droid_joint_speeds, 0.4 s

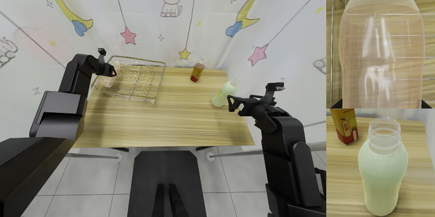R joints 17 23 -15 -129 -27 -3 47, 460 -325 177, 92 0 -39, 0 -100 1, 99. L joints 39 -29 -11 63 33 -16 -69, 713 360 105, 53 -12 -84, -21 -98 0, 58. Torso joints 80. Base. Camera 217 26 508, 50 0 -87, -1 -100 0

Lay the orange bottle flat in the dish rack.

[-0.13, 0.00, 0.07, 0.18, 0.06, 0.01, -0.05, 0.00, 0.05, 0.04, -0.07, -0.18, -0.04, -0.02, -0.02, 0.47, 0.000, 0.000, 0.000, 0.000]
